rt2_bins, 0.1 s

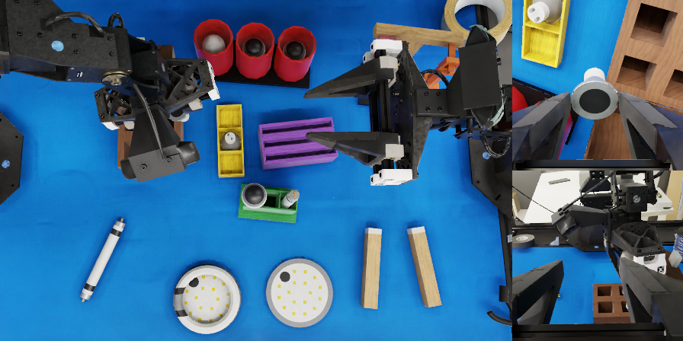R -1 -64 287, 0 100 0, 100 0 0, 39. L 57 111 118, 2 -18 -98, -24 96 -18, 33. Camera -145 21 757, 17 -4 -98, -1 -100 4

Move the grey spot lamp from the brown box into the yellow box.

0 128 128 128 128 128 128 96 124 113 136 98 124 125 146
